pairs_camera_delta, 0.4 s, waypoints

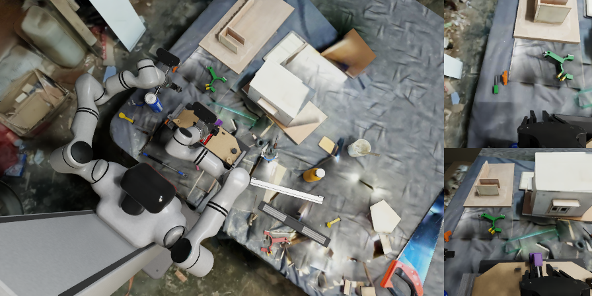R -36 -94 1213, 30 -23 93, 79 60 -11, 26. L -204 -266 1290, 14 -5 99, 84 53 -9, 21. Camera 1321, 0 -17 -98

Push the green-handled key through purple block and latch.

R: position x=+0 y=+0 z=-1 rotation rx=+0.1 ry=-0.2 rz=+0.1 grip=+1 | L: position x=-64 y=-85 z=+64 rotation rx=+7.7 ry=+3.2 rz=-6.8 grip=+1
